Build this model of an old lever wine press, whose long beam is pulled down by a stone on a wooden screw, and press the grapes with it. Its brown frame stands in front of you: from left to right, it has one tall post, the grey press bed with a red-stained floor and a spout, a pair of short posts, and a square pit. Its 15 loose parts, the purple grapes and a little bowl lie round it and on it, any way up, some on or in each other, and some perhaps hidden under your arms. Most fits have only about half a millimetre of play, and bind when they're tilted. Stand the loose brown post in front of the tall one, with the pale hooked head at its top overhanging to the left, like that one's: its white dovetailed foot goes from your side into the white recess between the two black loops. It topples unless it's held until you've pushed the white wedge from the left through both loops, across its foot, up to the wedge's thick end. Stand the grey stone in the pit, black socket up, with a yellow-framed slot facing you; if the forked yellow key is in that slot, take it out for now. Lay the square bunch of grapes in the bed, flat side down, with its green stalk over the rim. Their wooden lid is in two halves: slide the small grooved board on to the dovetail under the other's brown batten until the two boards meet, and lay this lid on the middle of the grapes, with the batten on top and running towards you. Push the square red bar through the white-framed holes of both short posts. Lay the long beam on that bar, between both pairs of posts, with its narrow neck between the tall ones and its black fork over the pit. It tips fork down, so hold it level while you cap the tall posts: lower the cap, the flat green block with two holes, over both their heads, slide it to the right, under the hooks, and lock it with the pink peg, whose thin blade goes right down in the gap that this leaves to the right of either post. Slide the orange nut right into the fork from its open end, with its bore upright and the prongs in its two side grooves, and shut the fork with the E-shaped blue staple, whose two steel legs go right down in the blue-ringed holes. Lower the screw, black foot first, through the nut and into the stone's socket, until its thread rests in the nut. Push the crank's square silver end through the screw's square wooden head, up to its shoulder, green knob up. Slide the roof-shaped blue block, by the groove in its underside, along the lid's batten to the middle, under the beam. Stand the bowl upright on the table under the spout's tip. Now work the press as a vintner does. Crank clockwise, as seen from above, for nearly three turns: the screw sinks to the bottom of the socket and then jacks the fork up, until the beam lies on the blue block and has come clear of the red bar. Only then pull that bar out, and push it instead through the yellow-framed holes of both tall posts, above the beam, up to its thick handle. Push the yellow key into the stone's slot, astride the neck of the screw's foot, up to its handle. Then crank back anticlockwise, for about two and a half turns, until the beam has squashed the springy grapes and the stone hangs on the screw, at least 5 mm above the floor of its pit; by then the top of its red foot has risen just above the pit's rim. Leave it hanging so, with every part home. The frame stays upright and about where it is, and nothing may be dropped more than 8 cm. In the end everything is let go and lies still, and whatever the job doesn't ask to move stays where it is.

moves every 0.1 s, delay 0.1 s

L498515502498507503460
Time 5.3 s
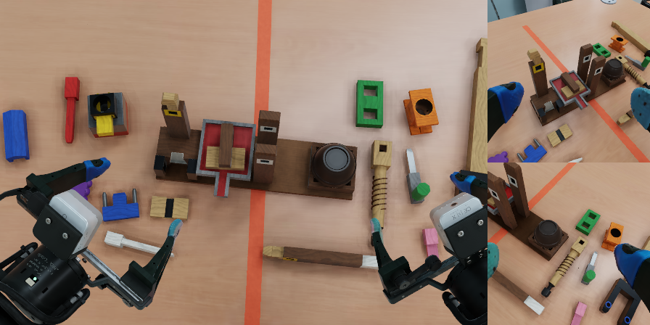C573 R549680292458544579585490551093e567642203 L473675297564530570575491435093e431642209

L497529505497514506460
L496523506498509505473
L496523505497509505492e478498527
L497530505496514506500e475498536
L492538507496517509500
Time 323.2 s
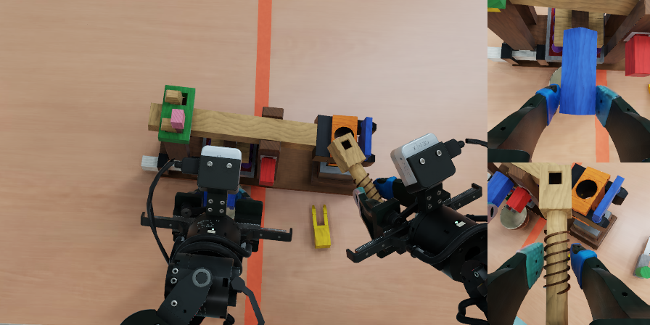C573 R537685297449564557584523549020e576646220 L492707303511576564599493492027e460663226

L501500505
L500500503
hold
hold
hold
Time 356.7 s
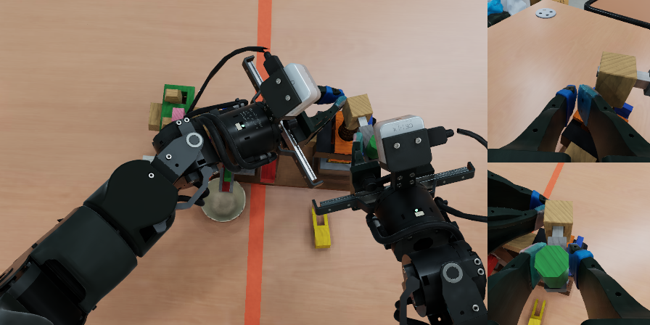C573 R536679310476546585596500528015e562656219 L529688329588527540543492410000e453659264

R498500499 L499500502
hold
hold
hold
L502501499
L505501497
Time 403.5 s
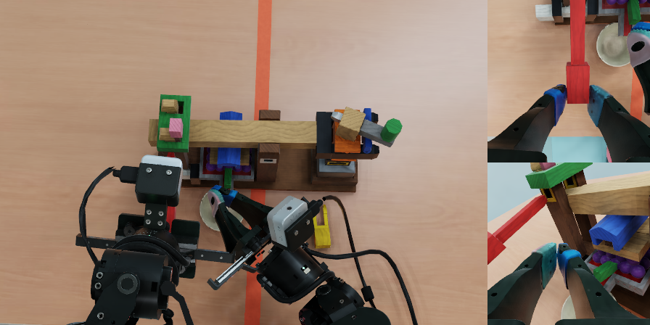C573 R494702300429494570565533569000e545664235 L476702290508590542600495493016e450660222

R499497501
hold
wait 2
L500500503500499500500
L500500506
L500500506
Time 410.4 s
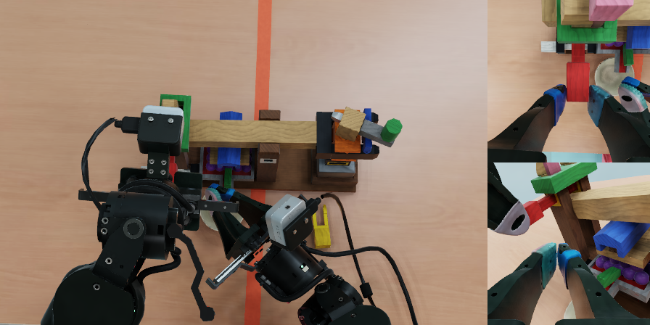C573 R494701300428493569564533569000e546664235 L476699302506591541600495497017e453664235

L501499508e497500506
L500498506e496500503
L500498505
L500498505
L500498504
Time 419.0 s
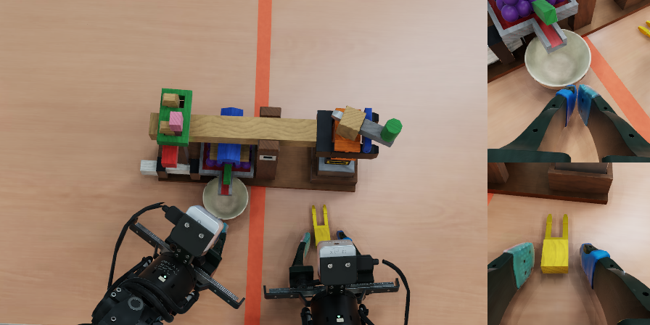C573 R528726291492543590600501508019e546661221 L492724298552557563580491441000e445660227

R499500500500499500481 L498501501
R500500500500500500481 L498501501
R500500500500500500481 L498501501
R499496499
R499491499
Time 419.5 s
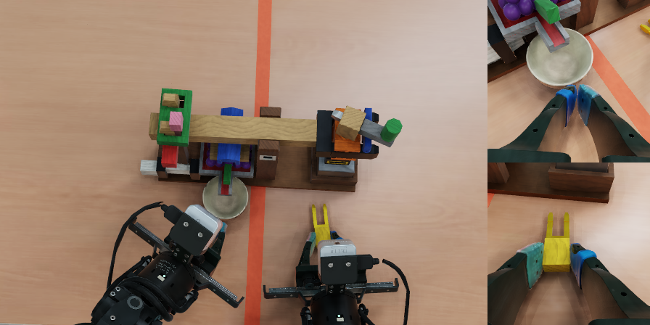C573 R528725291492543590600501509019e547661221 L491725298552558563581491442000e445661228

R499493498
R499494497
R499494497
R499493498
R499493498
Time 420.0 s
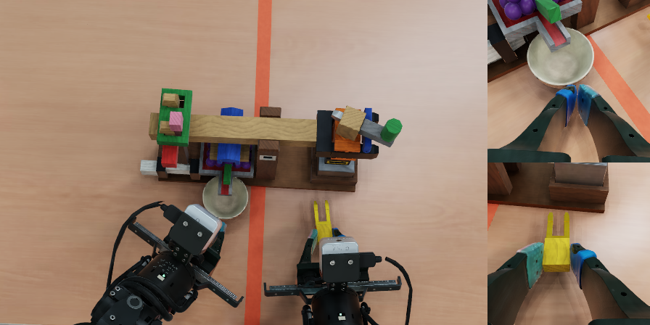C573 R528721291492542590600501509019e549660219 L491725298552558563581491442000e445661228

R499493498
R499495498
R499498498e506499500
R500500498e506499501
hold
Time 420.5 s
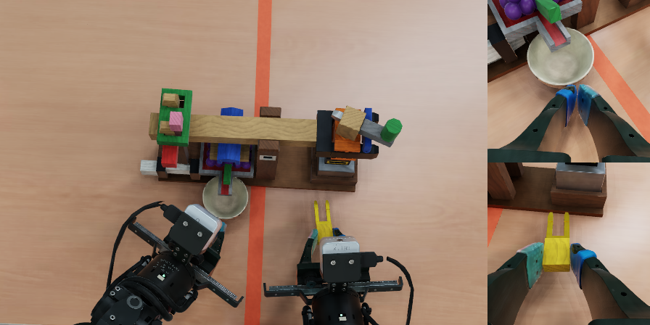C573 R528720290492543590600501509019e550659218 L491725298552558563581491442000e445660227

hold
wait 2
R506490511506504500490 L499493495
R512481521512509500490 L498486490
R510486517509508501490 L498488491
R506494515505505501490 L504490498506505497500
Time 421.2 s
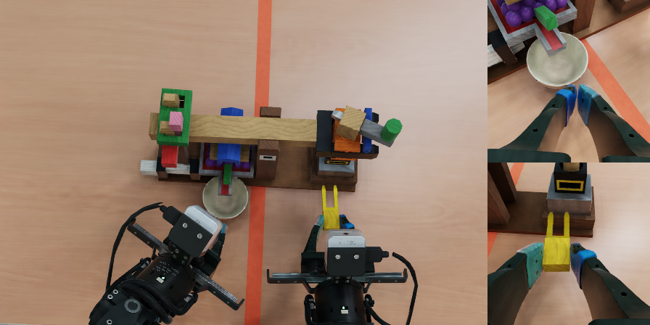C573 R530715295497534594600500503019e550660219 L491722297552557563581491442000e443660226

R505496518504505500490 L511487505512509494500
R503496515504503500490 L514488507514511493500
R502498506 L515490508514510493500
R502502499 L510495505509506496500
R501502498 L509496504508506497500
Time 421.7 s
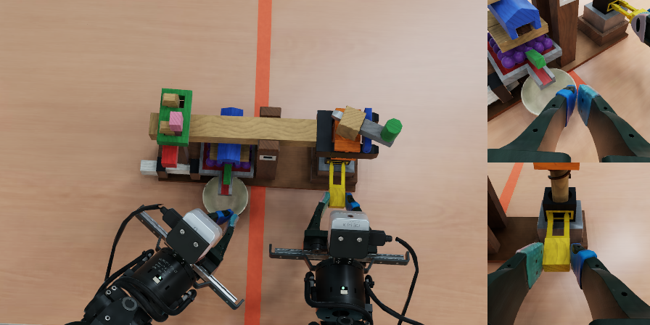C573 R531713301501528596600500499019e548661223 L496716300565539565572495431000e443660229

R501501498 L512494504509508495500
R502501499 L510494505509507495500
R501501499 L506497502505504498500
L506498501504504499500
L507496501505504497500
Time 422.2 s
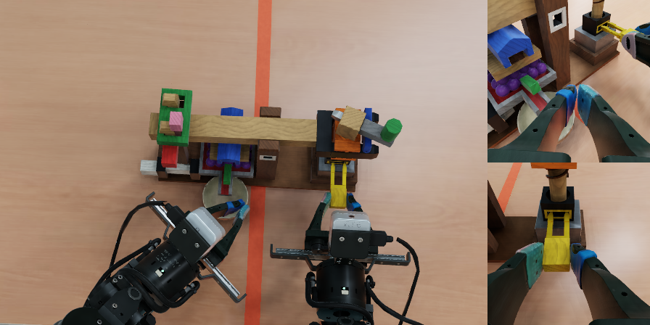C573 R531713301502528596600500498019e548661222 L500713303573527563566499425000e444662234

L508496503506504497500
L507497502505505497500
L507496502505505497500
L505497501504504498500
L504499499502502499500
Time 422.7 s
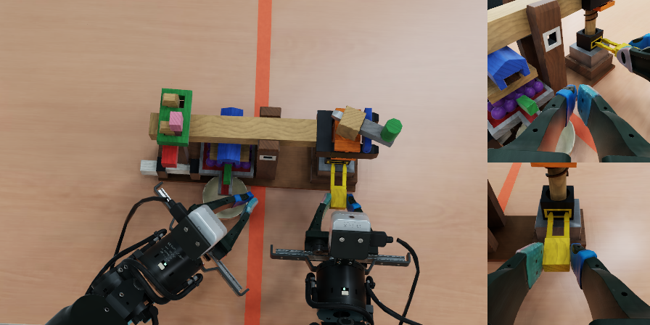C573 R531713301502528596600500498019e548661222 L503711305578517561561502421000e446663238

Re504500503 L503500498
Re504500503 L502500497
L502499497
R500498502 L502500497
L501500498
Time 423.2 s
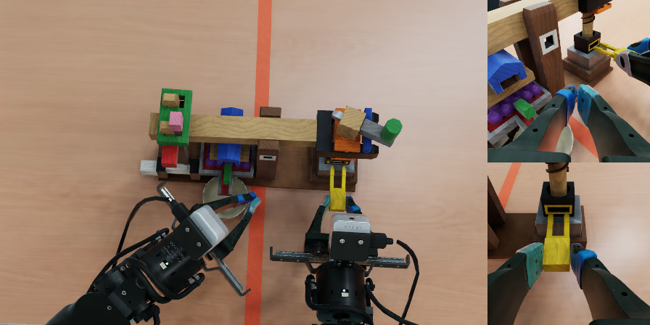C573 R531714300502529596600501498019e548661223 L504711305578516560560503420000e447663238

hold
hold
hold
hold
R499500502499500500507
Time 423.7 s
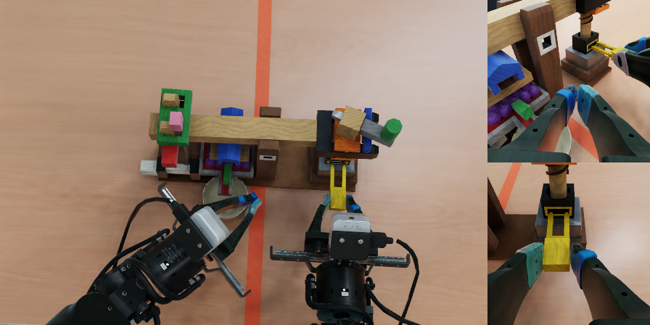C573 R531714300502529596600500498019e549661223 L504711305579516560560503420000e447663238

R497499504
R499501505
R500502505
R500501506499501501500
R500501506
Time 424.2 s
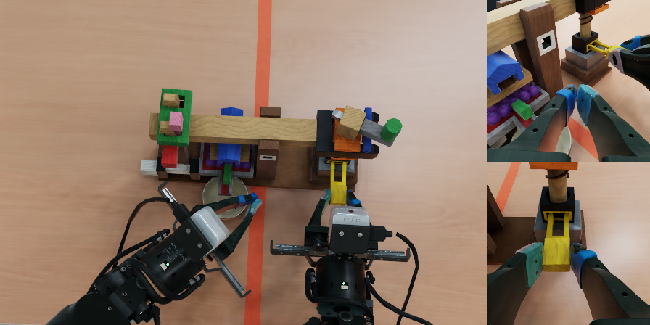C573 R531714302502529596600500498020e549662224 L504711305579516560560503420000e447663238

R499500504
hold
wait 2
R499500503
R500500505500500500500
R500499507
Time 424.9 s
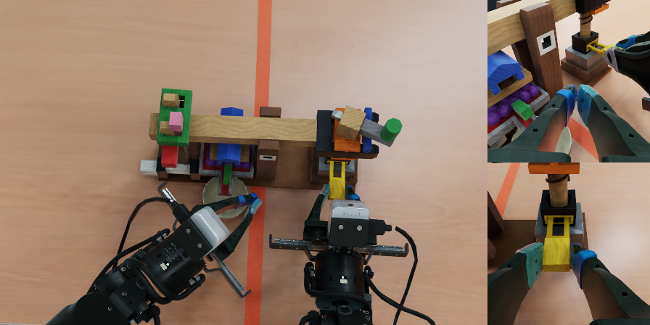C573 R531714304502530595600501497020e548662225 L504711305579516560560503420000e447663238

R500500507499499500500
R500500507
R500499506
R500500503
hold
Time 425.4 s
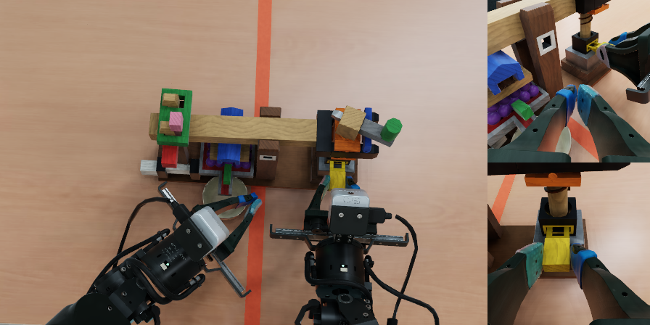C573 R531714307502531595600501498020e548662227 L504711305579516560560503420000e447663238

hold
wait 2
R500500503
R500500505
R500499506
R501499506
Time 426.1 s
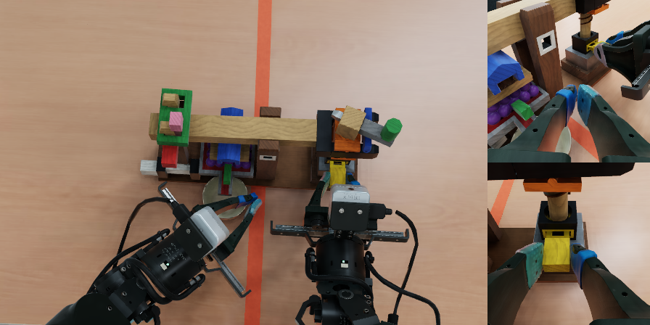C573 R532714308502531595600500498020e548663228 L504711305579516560560503420000e447663238

R501499506
R501499507
R500500505
R500500502
R500500501
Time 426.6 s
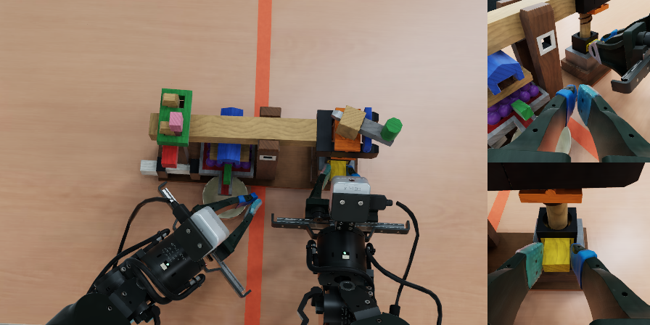C573 R532714310501531595600500499020e548663230 L504711305579516560560503420000e447663238

hold
hold
R501499501500501500514
R500499501500501500511
R500500500500501500506
hold
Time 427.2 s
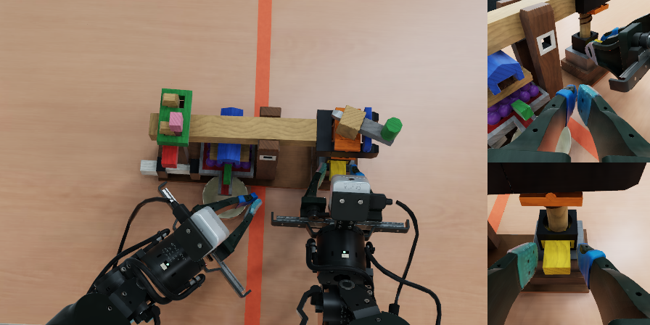C573 R532713311501531595600501498030e548663230 L504711305579516560560503420000e447663238

hold
hold
R500496487
R499492476500499499500
R505475477500492500509
R511460486499486500509
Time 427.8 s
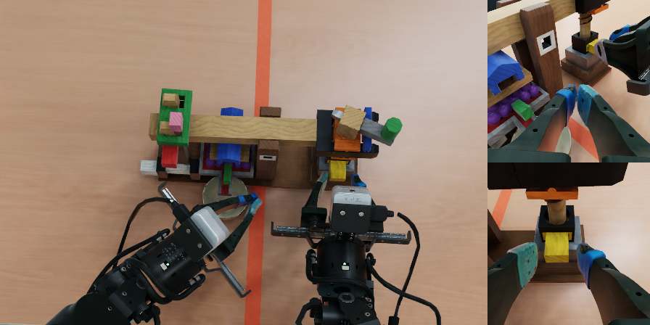C573 R533710304499532595600500501034e554659225 L504711305579516560560503420000e447663238

R516447496501484500505
R515444500502484501500
R516446500501485501500
R515447499501484500500e540463495
R510457506501487500500e527474501
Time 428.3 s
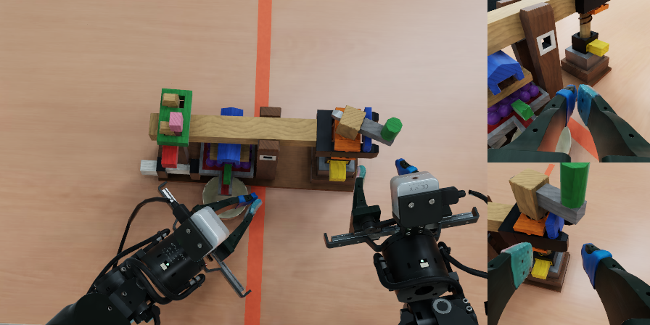C573 R543684304474531592596500527038e574647219 L504711305579516560560503420000e447663238

R506469513501491500500
R500484509501495500500
R500493504
hold
R498501499
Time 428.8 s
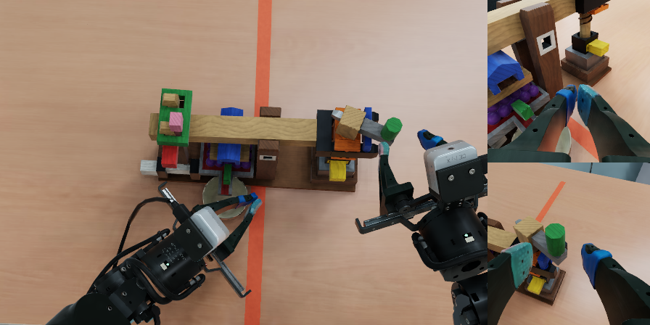C573 R545677308468530590594500534038e580642220 L504711305579516560560503420000e447663238

R498501499
R498501499
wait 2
R498503505
R496506509
R497506510
R498504506
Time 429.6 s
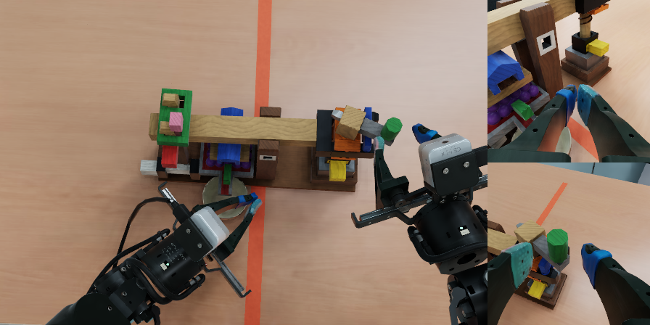C573 R544678310467530590594500535038e579644222 L504711305579516560560503420000e447663238

R498504505
R497504505
R497504506499500500500
R498503505
R498503505
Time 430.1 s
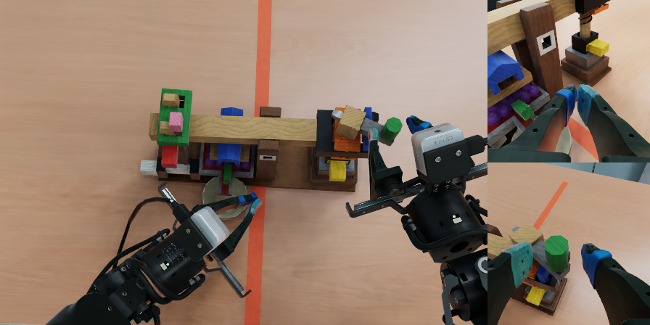C573 R543679313467530589594500535038e578646224 L504711305579516560560503420000e447663238

R497504504
R498503502499500500495
R499502500499500500495
R500500500500500500494
R500500500500500500494
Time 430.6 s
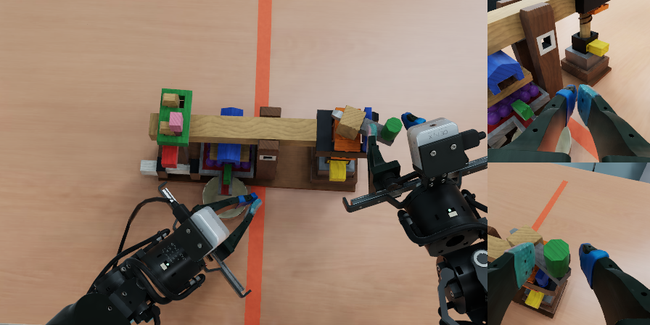C573 R542680314467531589594500535034e577647225 L504711305579516560560503420000e447663238

R499500500500500500494
R499500500500500500494
R500500500500500500494
R500500500500500500494
R500500500500500500494
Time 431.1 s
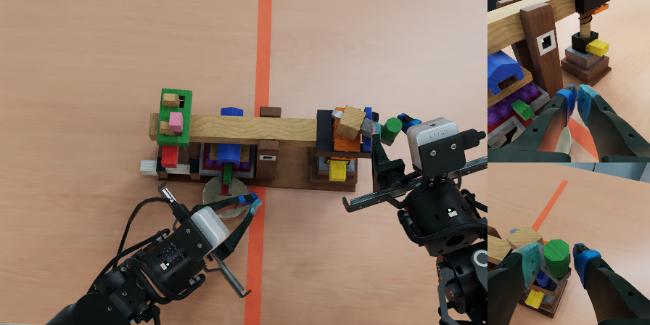C573 R542680314467531589594500535023e577647225 L504711305579516560560503420000e447663238

R500500500500500500494
R500500500500500500494
R500500500500500500494
R500500500500500500494
R500500500500500500495
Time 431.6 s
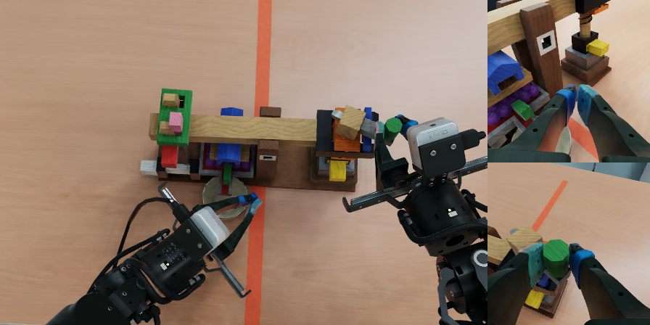C573 R542680314467531589594500535017e577647225 L504711305579516560560503420000e447663238

R500500500500500500495
R500500500500500500507
hold
hold
hold
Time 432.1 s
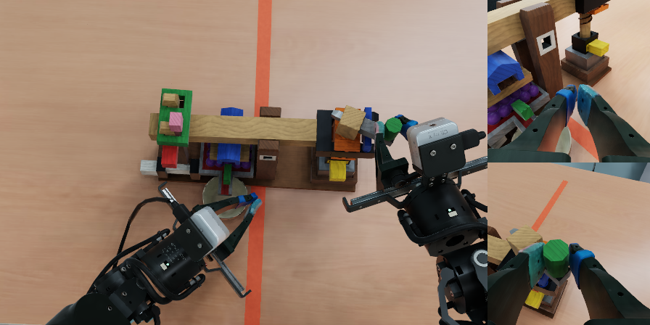C573 R542680314467531589594500535017e577648226 L504711305579516560560503420000e447663238

R501500509
R502499518
R499499523
R495499523
R491499521
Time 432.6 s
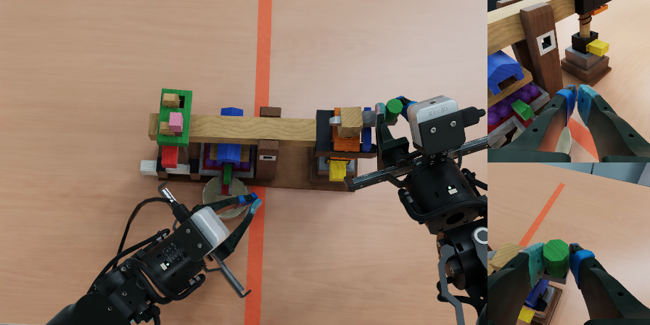C573 R542680322468532589594500534017e576650231 L504711305579516560560503420000e447663238

R488499519
R484499515
R481500513
R478499508
R477498504
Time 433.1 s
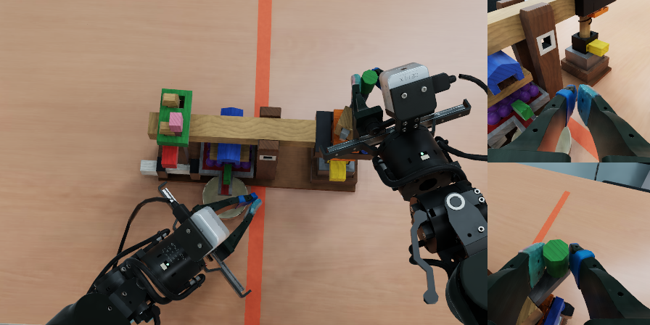C573 R534679329467531589594499535017e571655238 L504711305579516560560503420000e447663238

R477499497
R477501493
R479501488
R481501485
R486501481
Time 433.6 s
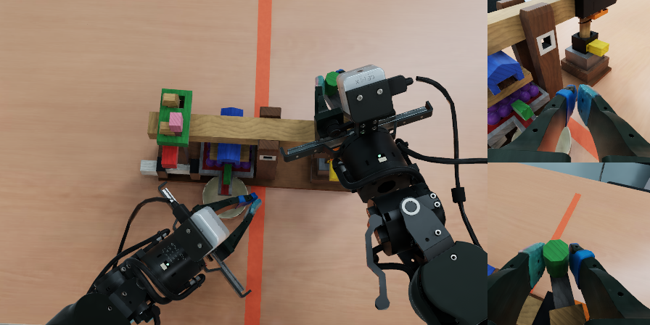C573 R525679327467531589594499535017e567657238 L504711305579516560560503420000e447663238

R489500479
R495500477
R498500476
R505501477
R509500479501501501500e506492478
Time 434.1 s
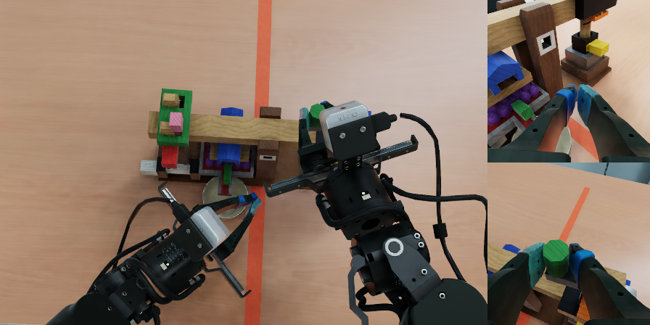C573 R522679315466532589593500535017e568656231 L504711305579516560560503420000e447663238

R514500481e508490479
R517501483500500500500
R520500488
R522500492
R524501497
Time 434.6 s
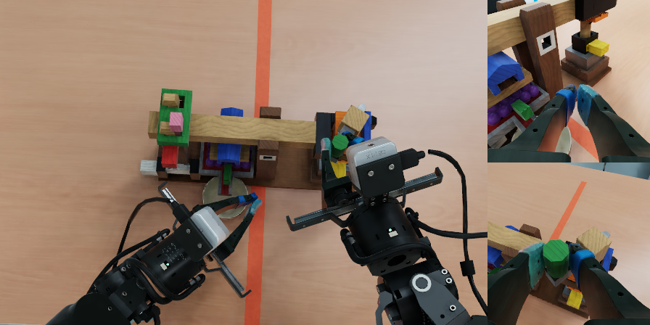C573 R530680308466531589594500535017e573651224 L504711305579516560560503420000e447663238

R525502500
R525501507
R524499512
R522499517
R520499521
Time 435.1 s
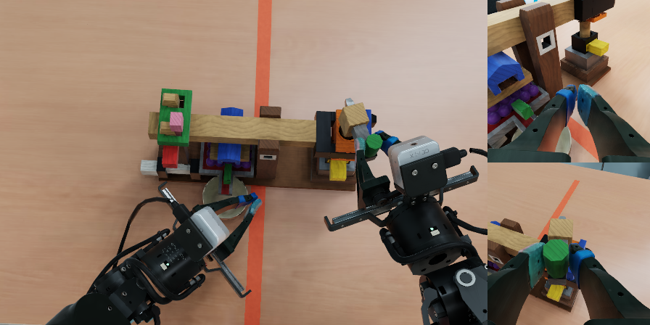C573 R538680310465531589593502536017e577647224 L504711305579516560560503420000e447663238

R512500522
R506500522
R501499522
R497498522
R491498520
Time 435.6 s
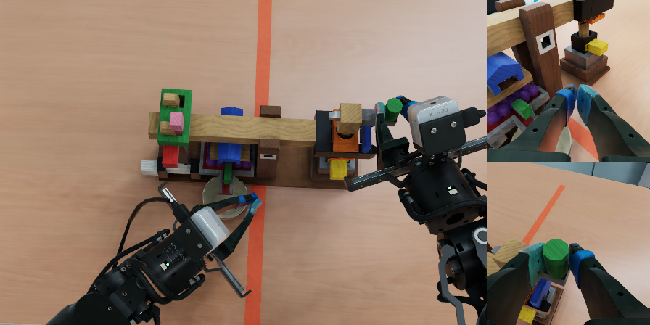C573 R543679320467531589594499535017e576650230 L504711305579516560560503420000e447663238

R487498519500500500500
R484499515
R484499511
R486500507
R488499503
